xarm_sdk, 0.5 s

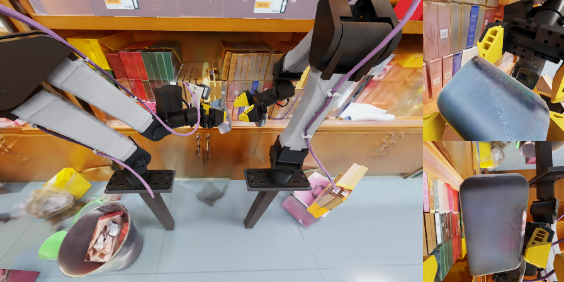R 207 -115 653, -6 90 -42, -100 -5 4, 90. L 197 -31 656, 49 -86 -12, -83 -51 24, 72. Camera -252 5 928, 73 -3 -69, -2 -100 1
right.set_servo_cartesian([207.5, -114.7, 652.7, 174.6, 64.8, -92.2])
right.set_gripper_position(819)
left.set_servo_cartesian([197.0, -31.0, 655.5, 116.2, -74.4, 4.3])
left.set_gripper_position(661)

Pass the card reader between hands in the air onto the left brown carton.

right.set_servo_cartesian([207.2, -114.6, 654.0, 175.6, 64.7, -91.3])
right.set_gripper_position(825)
left.set_servo_cartesian([198.5, -32.6, 665.1, 109.6, -75.6, 10.6])
left.set_gripper_position(291)
